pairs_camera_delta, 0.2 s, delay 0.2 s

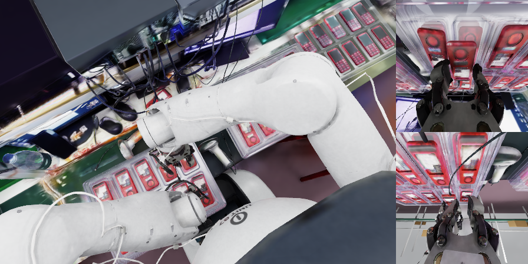R -48 102 755, 15 47 87, 88 -46 10, 23. L -44 226 774, -2 12 99, -88 47 -8, 49. Camera 849, 0 -19 -98

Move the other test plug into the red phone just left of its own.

R: position x=+20 y=-10 z=-4 rotation rx=+0.1 ry=-0.1 rz=-0.1 grip=+1 | L: position x=-8 y=+20 z=+3 rotation rx=-0.8 ry=+0.5 rz=-0.1 grip=-42
